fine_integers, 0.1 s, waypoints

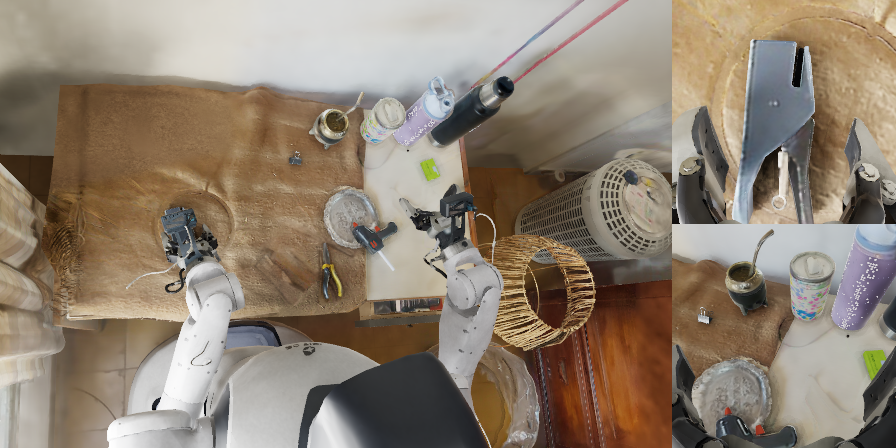R 453 -343 237, 93 25 -26, 26 -97 -2, 126. L 399 179 32, 68 22 -70, 31 -95 1, 89. Camera 174 215 1265, 18 -31 -93, -7 -95 30
45310,-34282,23654,-23471,-2841,-17924,12620,39866,17924,3186,-27608,-4404,-11575,8885

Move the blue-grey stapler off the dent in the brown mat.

45310,-34282,23654,-23471,-2841,-17924,12620,39840,18093,1936,-27575,-4408,-11541,9046
